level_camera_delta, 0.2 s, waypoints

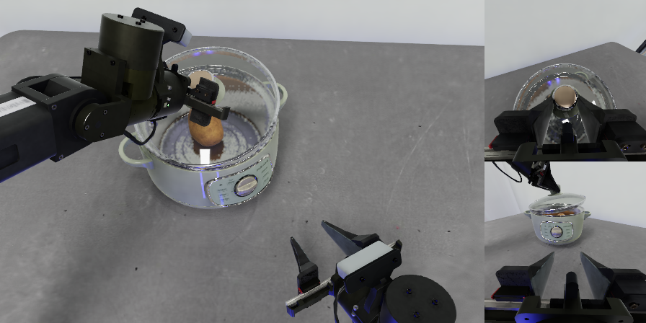R 98 498 228, -45 27 85, 89 0 46, 50. L -64 401 425, 40 56 72, 87 1 -49, 44. Camera 606, 0 81 58, 100 0 0

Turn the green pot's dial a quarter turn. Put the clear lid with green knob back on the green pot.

R500500500500500500501 L499511500496500503478
